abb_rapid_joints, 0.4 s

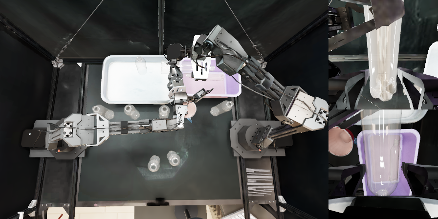R joints -35 11 -24 -7 101 -34, 268 -141 279, 8 -1 -100, 100 -3 8, 59. L joints 4 41 -29 92 89 -10, 266 -46 287, 100 4 -1, -1 1 -100, 50. Camera -2 0 857, 18 -3 -98, 0 -100 3
T_ROB_R: MoveAbsJ [-34.5,11.0,-24.4,-6.5,100.6,-33.8], vmax, fine, tool0;
T_ROB_R: g_MoveTo 59.2;
T_ROB_L: MoveAbsJ [4.1,40.5,-29.2,92.3,89.0,-10.1], vmax, fine, tool0;
T_ROB_L: g_MoveTo 50.4;

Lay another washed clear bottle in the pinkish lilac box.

T_ROB_R: MoveAbsJ [-34.3,11.2,-24.9,-6.6,100.5,-33.8], vmax, fine, tool0;
T_ROB_R: g_MoveTo 59.4;
T_ROB_L: g_MoveTo 25.1;
